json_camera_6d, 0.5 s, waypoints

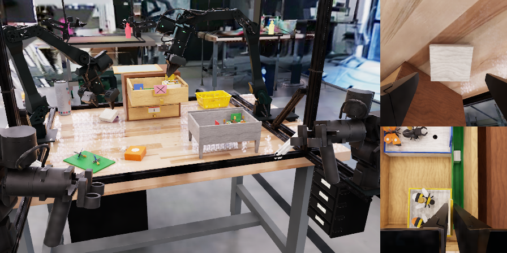R -89 -215 1382, -36 90 25, -25 -35 90, 3. L -364 -91 1431, 19 70 69, -90 -16 41, 80. Camera 503, 0 -93 -36
{"right": {"position": [-0.089, -0.215, 1.382], "rotation": [-0.899, -0.258, -0.353, -0.253, -0.351, 0.902], "gripper": 0.003}, "left": {"position": [-0.364, -0.091, 1.431], "rotation": [-0.395, 0.695, -0.601, -0.899, -0.159, 0.408], "gripper": 0.080}}

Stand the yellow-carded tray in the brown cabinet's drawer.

{"right": {"position": [-0.087, -0.200, 1.392], "rotation": [-0.896, -0.262, -0.359, -0.256, -0.355, 0.899], "gripper": 0.000}, "left": {"position": [-0.363, -0.090, 1.431], "rotation": [-0.397, 0.694, -0.601, -0.898, -0.159, 0.410], "gripper": 0.079}}
